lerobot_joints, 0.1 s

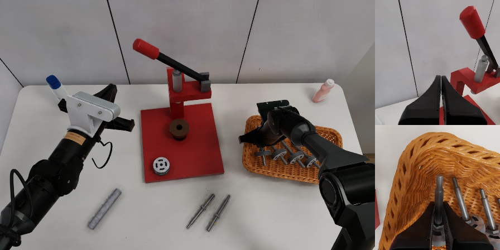R joints 10 114 -72 -4 42 6, 399 -236 67, 18 2 -98, 13 -99 1, 10. L joints -24 72 -49 -12 -11 12, 387 163 376, 93 -33 -12, -34 -94 0, 0. Camera 6 5 927, 47 -1 -88, -2 -100 0
{"right_j1.pos": 9.8, "right_j2.pos": 114.0, "right_j3.pos": -72.1, "right_j4.pos": -4.4, "right_j5.pos": 41.6, "right_j6.pos": 5.7, "right_grip.pos": 10, "left_j1.pos": -23.9, "left_j2.pos": 72.0, "left_j3.pos": -49.2, "left_j4.pos": -11.9, "left_j5.pos": -10.6, "left_j6.pos": 11.8, "left_grip.pos": 0}

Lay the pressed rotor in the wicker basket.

{"right_j1.pos": 9.7, "right_j2.pos": 114.7, "right_j3.pos": -71.1, "right_j4.pos": -4.4, "right_j5.pos": 40.5, "right_j6.pos": 5.6, "right_grip.pos": 0, "left_j1.pos": -23.9, "left_j2.pos": 72.0, "left_j3.pos": -49.2, "left_j4.pos": -11.9, "left_j5.pos": -10.6, "left_j6.pos": 11.8, "left_grip.pos": 0}
